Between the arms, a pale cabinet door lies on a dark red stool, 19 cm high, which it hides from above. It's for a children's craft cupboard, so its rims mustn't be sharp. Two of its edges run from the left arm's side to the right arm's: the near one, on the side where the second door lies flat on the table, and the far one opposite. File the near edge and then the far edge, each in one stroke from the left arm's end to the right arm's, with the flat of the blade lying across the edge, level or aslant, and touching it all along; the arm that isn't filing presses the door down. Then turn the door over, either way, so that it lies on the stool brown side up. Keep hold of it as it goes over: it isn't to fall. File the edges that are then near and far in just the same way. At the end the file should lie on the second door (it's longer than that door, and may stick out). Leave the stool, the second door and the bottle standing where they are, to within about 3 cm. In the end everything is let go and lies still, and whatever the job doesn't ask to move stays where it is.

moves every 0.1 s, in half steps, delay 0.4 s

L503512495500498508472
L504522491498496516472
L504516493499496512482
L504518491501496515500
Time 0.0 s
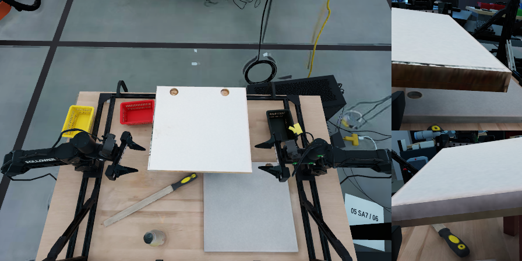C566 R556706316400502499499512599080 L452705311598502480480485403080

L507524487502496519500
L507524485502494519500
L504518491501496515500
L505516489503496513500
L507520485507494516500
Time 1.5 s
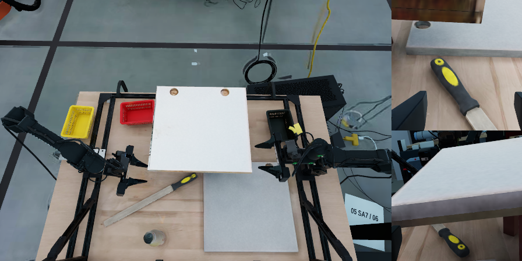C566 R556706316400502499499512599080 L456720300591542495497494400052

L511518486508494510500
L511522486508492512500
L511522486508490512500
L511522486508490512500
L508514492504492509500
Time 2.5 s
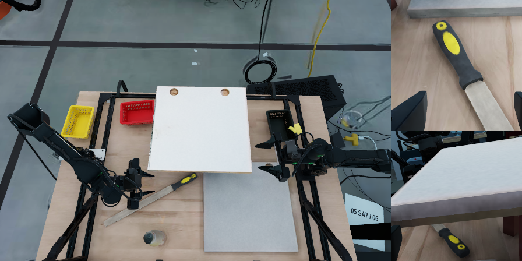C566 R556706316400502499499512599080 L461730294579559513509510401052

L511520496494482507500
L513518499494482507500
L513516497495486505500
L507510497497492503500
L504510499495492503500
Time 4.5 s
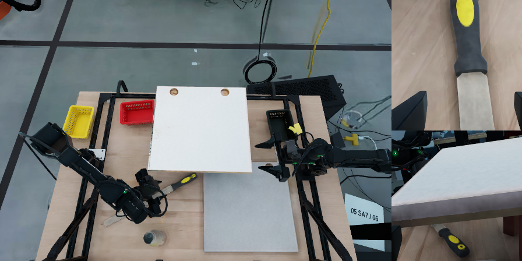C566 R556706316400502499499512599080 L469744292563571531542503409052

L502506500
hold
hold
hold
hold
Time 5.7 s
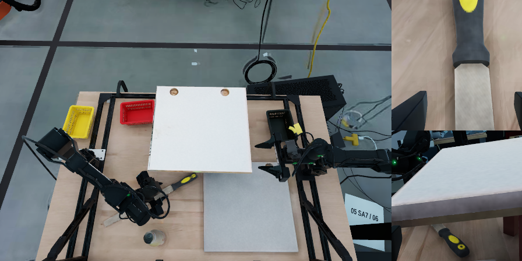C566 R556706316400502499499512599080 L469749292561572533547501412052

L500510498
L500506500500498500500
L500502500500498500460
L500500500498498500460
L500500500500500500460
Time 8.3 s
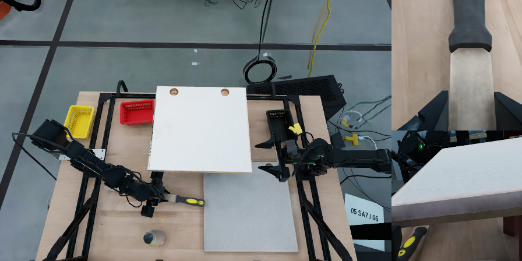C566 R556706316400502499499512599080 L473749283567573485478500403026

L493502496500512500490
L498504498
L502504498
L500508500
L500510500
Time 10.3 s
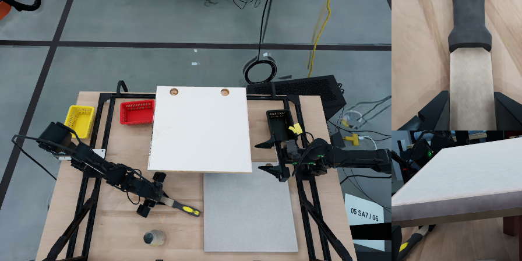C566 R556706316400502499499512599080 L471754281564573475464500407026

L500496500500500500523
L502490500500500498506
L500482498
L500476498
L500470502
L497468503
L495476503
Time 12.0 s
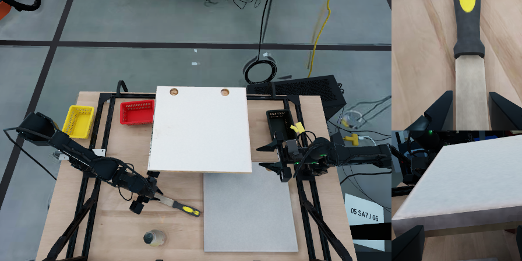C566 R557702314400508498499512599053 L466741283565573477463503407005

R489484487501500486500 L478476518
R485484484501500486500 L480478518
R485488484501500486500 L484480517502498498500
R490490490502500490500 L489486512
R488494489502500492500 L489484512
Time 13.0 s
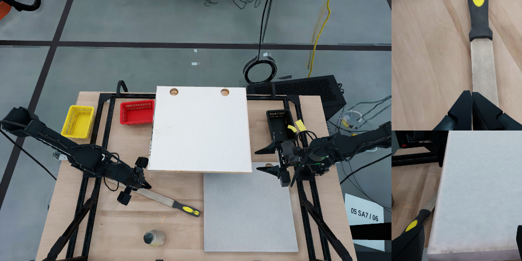C566 R551695308405530498501508600053 L457731291566572479464506407000

R483498484502500492500 L495484515500496498500
R479500483502500492500 L494482517
R483498486502500492500 L495484515
R483498486502500492500 L496484518500496498500
R479500483502502492500 L496480518498496498500
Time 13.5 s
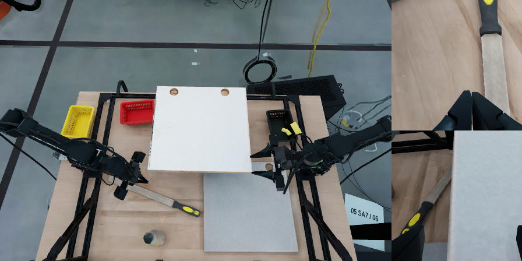C566 R547696304408538499502506600053 L455728295567571480465507407000

R479502483502502492500 L496482518
R482502482504500493500 L496482518498496498500
R480500481503500495500 L498482518498494498500
R480500481503502495500 L498480516498494500500
R479502483502502492500 L498480516498494498500
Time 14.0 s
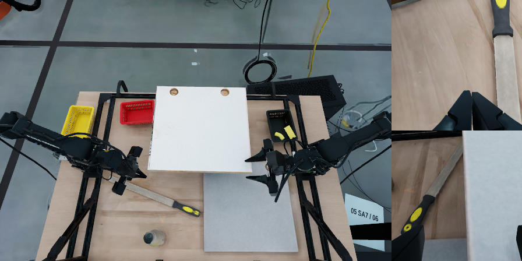C566 R542696300410544501503504600053 L453724300568571483469507405000

R477500483502502492500 L498482518
R477502483503502495500 L498482518498496498500
R480502481503502495500 L500480516498494500500
R480504481503502495500 L498480516498494500500
R480502481503502495500 L500480516498494498500
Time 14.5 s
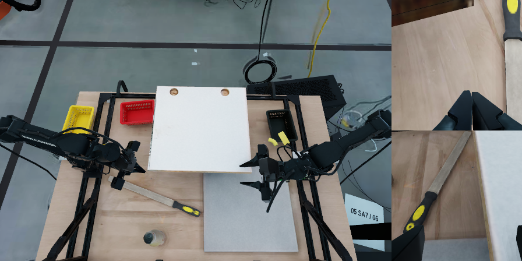C566 R537696296413550503504501600053 L453720304570570485473507404000

R478504481503502495500 L498482518
R478504481503502495500 L500480518500496498500
R480506481503502495500 L500480518498494498500
R480504481503502495500 L498482516498494500500
R480506481503504497500 L500482518498494500500
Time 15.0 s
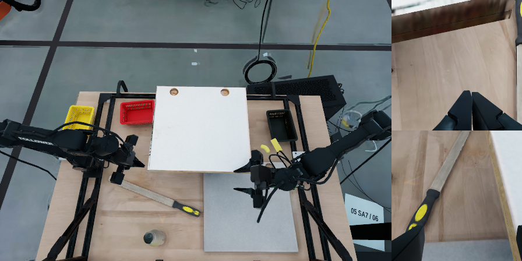C566 R531697291416554506506497600053 L452716308571569488478505403000

R479506483503504497500 L498482516498496500500
R479508485503502497500 L500482518500494498500
R477506483503502497500 L500482518500494498500
R478508481503502497500 L500480516
R479508483503504497500 L500482518498496500500
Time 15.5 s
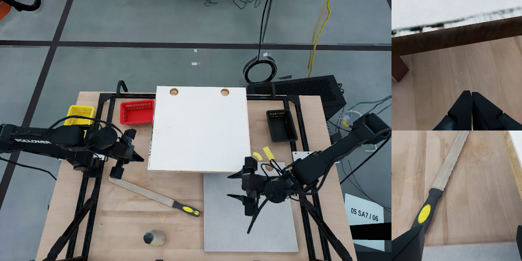C566 R526699286418557510508494599053 L452712313572569490482504402000

R479512483 L500482518498494500500
R479510485501504496500 L502482519498494500500
R479512485 L502482517500494500500
R479512485502504498500 L502484519
R481514485 L500482516500496498500
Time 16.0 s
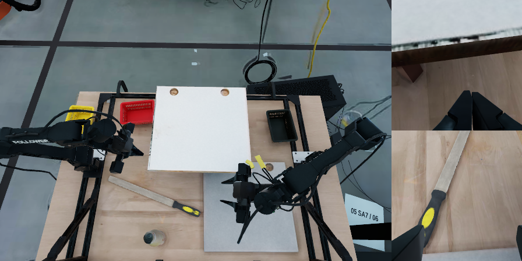C566 R521701282420559514510491599053 L452708317572569493487503401000

R481512485502504498500 L502484519498494498500
R478514487 L504484517
R478514487500504498500 L504486519500496500500
R480516487 L504484519500496500500
R480514487500504500500 L506484520500496500500
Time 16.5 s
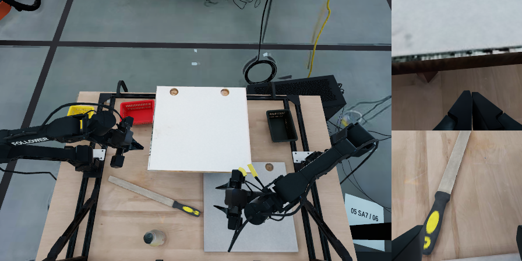C566 R516705279422560517513489599053 L453704322573568496491503400000

R480518489 L506486520498496500500
R479518491500504502500 L506486518
R479518491500504502500 L508484520500496500500
R481518492498504500500 L508488518
R481518492498504500500 L510488519498496498500
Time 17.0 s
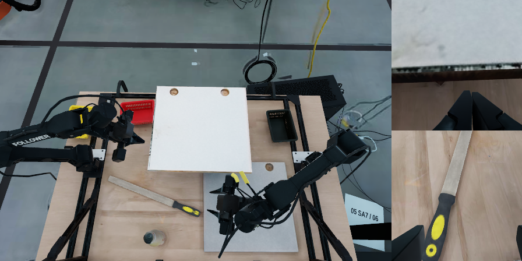C566 R511709276423561520516488598053 L454701327573569498495502400000

R481518492500504502500 L510490519
R483520492500504502500 L512490519
R481520494500504502500 L512490519500498500500
R481522494498504500500 L512490519
R483522494498504500500 L513490517
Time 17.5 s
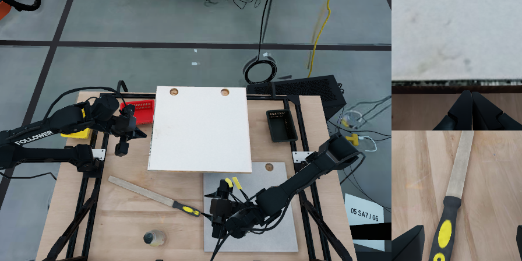C566 R506714274424561522519489597053 L456699332573568499499501400000

R483520494498504502500 L515492518498498498500
R482524496500504502500 L515494518
R482522496500504502500 L515494518
R484522497498504502500 L515494518
R484522497497504503500 L514494520
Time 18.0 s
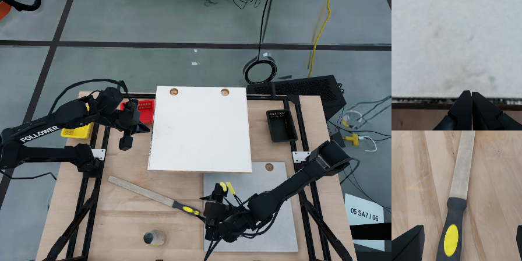C566 R502720273424560524523490597053 L459697336573569500500500400000

R484522497498504502500 L515496518
R484524498498504502500 L516496518498500498500
R485524501498504502500 L516496518
R485524501497504503500 L516496518
R485524501 L517498516501500496500
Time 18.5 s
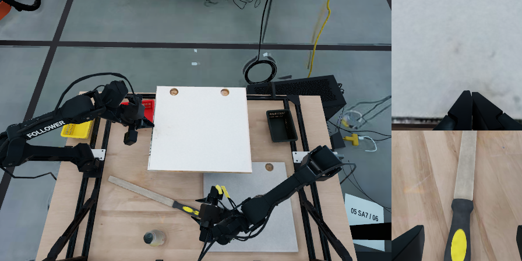C566 R498726272424559527526491596053 L463697341573568500500500400000

R486526499498504502500 L517498516
R487526501498506502500 L515500516
R488524499 L510506510
R487520501499504504500 L503510503
R489520502 L500514500
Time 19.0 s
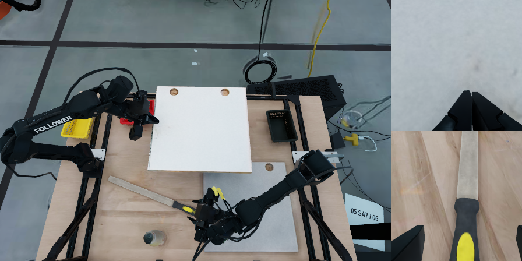C566 R495732272424559528530493595053 L467697345575567499500499400000

R492516500498502502500 L500508500
R494514501 L500508498
R494514501498502502500 L500508498
R492514500 L500508500
R494514501 L500506502
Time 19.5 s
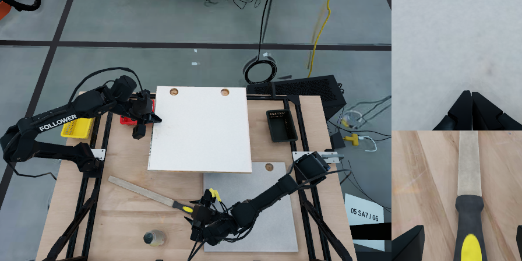C566 R492738273424557530533495594053 L468699346574567499500499400000

R494510501500502500500 L500506500
R496506501
R496506501 L500500500
R498508502 L500502500
R498510502498502502500 L498504502
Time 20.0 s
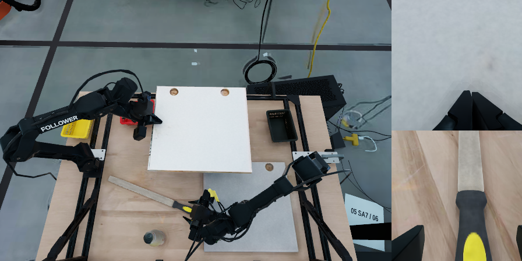C566 R491741273424557530534496594053 L469702346574567499500499400000

R496510501 L500502500
R496508501 L500502500
R498510502 L500502500
R498504500
R496506499 L498502500
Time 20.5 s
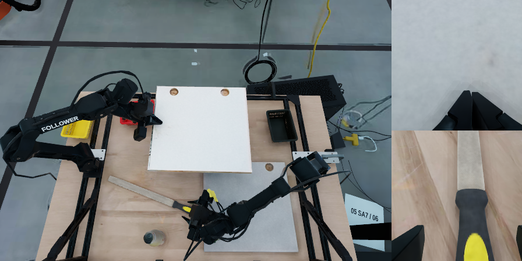C566 R490743273424557531536497593053 L468703346574567499500499400000

R496508501 L498504500
R496508501 L500504500
R496506501 L500504500
R496506501500502502500 L498504502
R498504500 L498504500
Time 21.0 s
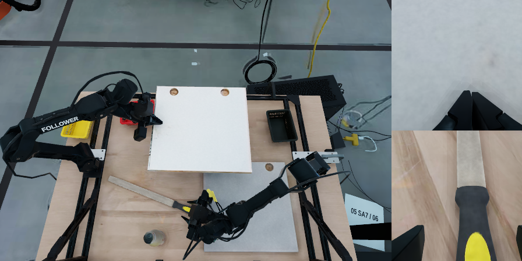C566 R489745274424557531536497593053 L469703346575566499500499400000

L498504498
L498504500
hold
L500504500
hold
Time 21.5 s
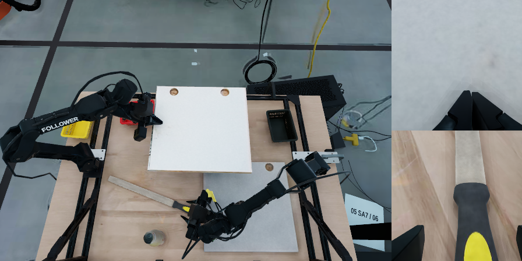C566 R489747274424557532536497593053 L469703346576565499500499400000

R486512507
R472524514 L498504500
R471528518 L498504500
R474524515
R482518506 L498504500
R486514507
R490508506
R495506505
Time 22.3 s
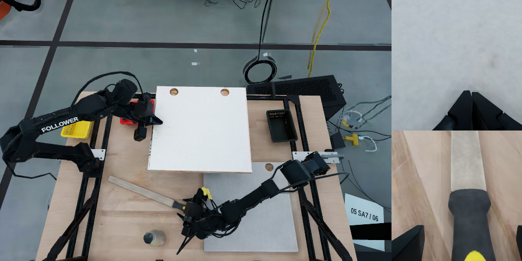C566 R484751277424557532537498593053 L469703346576565499500499400000

R498502502500498500460 L498504500
R500500500500498500460
R500500498500498500460
R500500500500500500474
R500500500500500500474
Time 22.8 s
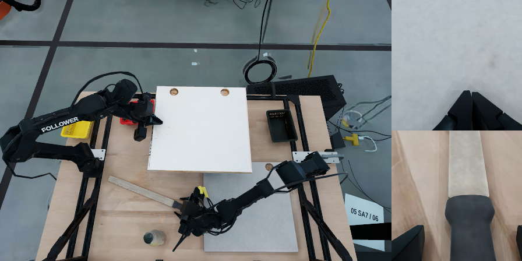C566 R482753278424557531537498593040 L469703346576565499500499400000

R500500498500500500474
R500496500501500504490
R500492500502500509490
R500480500507500516490 L498504500
R500470502509500523490
R498464502510500527490
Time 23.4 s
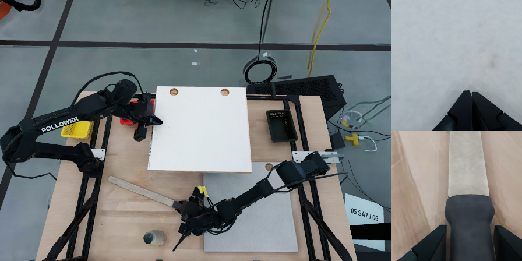C566 R482753278423556531536498593026 L469703346576565499500499400000

R500464500508502526490 L498504500
R504438491514496509490
R510412482520490494490
R513396480524484485490 L500504500
R514396483526482483490
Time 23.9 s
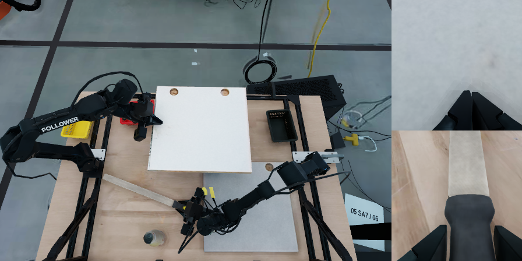C566 R482748278415540534535497593026 L469703346576565499500499400000

R512398490525478481490 L498504500
R512402501521476478490 L498504500
R510408512515472479490 L498504500
R507416522513470480490
R503426533506468481490
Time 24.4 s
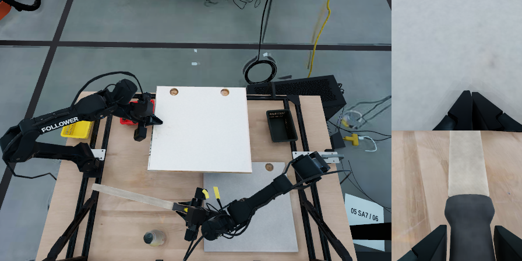C566 R484725273415543530520475595026 L469703346576565499500499400000

R500432539502466480490 L498504500
R497440549498466481490
R496444554495466485490 L498504500
R499450559492464488490
R503448562490464490490
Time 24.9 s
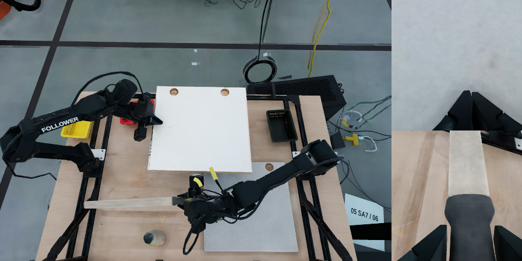C566 R485706279420558510488467594026 L469703346576565499500499400000

R506454563489466493490 L498504500
R509456561486468497490 L498504500
R506472544490476500490
R510476547491478502490
R512476556491474502490 L498504500
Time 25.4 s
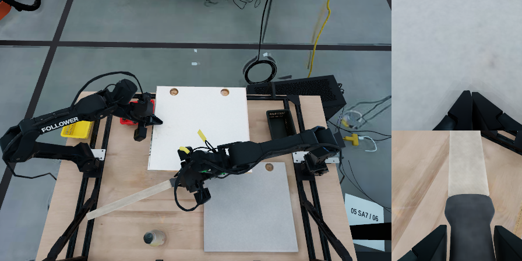C566 R484694294428568483459479588026 L469703346576565499500499400000

R512478556491476502490 L498504500
R512486558493478505490
R511496560490478506490 L498504500
R513496571490478508490
R513504571492480508490 L498504500
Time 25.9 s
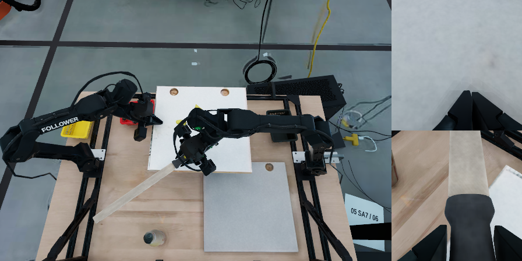C566 R486687308434565462441487579026 L469703346576565499500499400000

R511510568492482510490
R511514568492484510490
R507506541494490507490 L498504500
R507508534496494507490 L498504500
R505514532496494509490 L498504500
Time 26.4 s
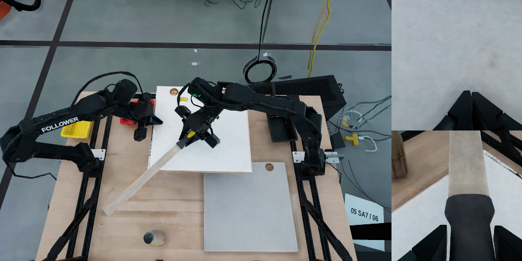C566 R489689324439557445428490569026 L469703346576565499500499400000

R506516538494494509490
R505514532497496505490 L498504500
R505508522497496505490 L498504500
R503504515
R502510509507502495490
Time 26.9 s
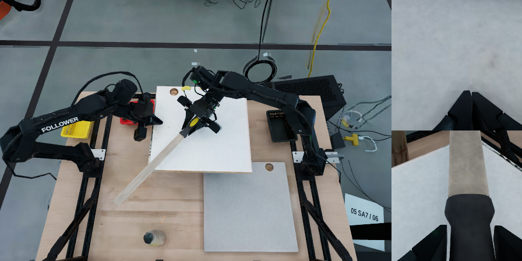C566 R491693335439550438425489565026 L469703346576565499500499400000

R501510504517504487490
R500510500518504485490
R500504500510502492490 L498504500
R500506500510502494490
R500508502512502490490 L498504500
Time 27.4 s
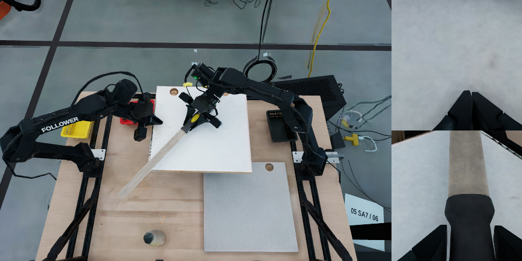C566 R492695339440553440424488564026 L469703346576565499500499400000

R500506502512502490490 L498504500
R500504500510502492490 L498504500
R502506502510502494490 L498504500
R500504502505502495490
hold
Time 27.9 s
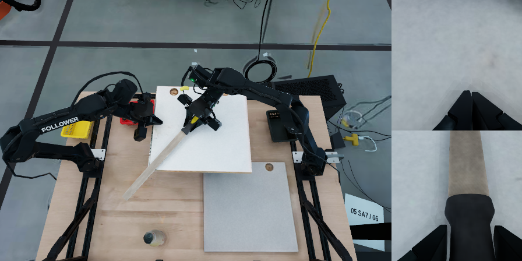C566 R492697338445564447424488564026 L469703346576565499500499400000

L498504500
hold
hold
L500504500
L500506500
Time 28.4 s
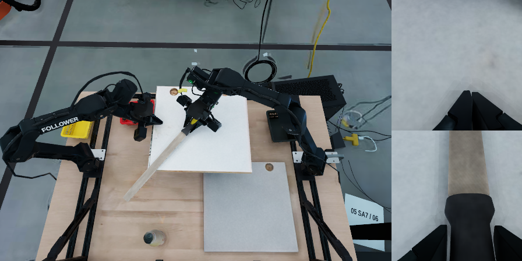C566 R492698338447568450424488564026 L469703346576565499500499400000

L498506500
L498506500
L498506500
L498506500
L498506500
L500504500
L498506500
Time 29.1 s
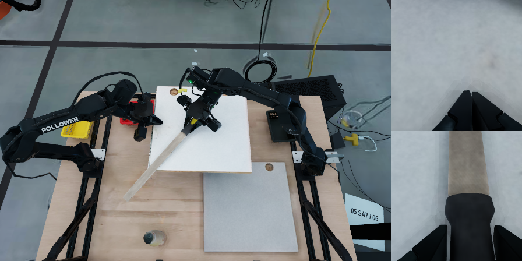C566 R492698338447568450424488564026 L469703346576565499500499400000

L498504500
L498506500
L498506500
L498506500
R504500499502498500490 L498506500
R509500498 L500504500
R516500493503496497490 L498506500
R520500492505494495490 L498506500
R536500487505490495490 L498506500
R549498482507488495490 L498506500
R558502478508486493490 L498506500
R560500479508488493490
R563502475506490493490 L498506500
R565502474507490495490 L500506500
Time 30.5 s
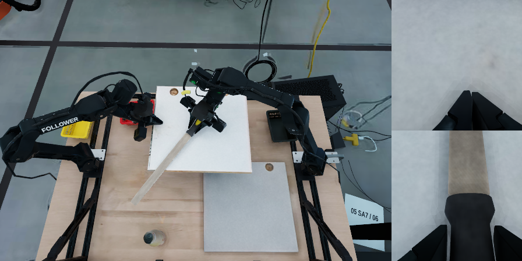C566 R499698336452572449420488558026 L469703346576565499500499400000

R567504474507492495490 L500504500
R568504472508492493490 L498506500
R570504473507494495490 L498504500
R570506473507496495490 L498504500
R545504481 L498506500
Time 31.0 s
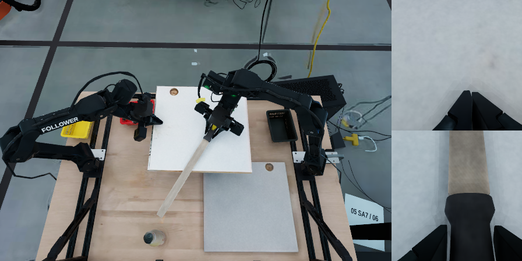C566 R515697330461577450414488550026 L469703346576565499500499400000

R545502481505498497490 L498506500
R558504478505498495490
R549506480 L498504500
R549506482505500497490 L500504500
R560506479507500497490 L498506500
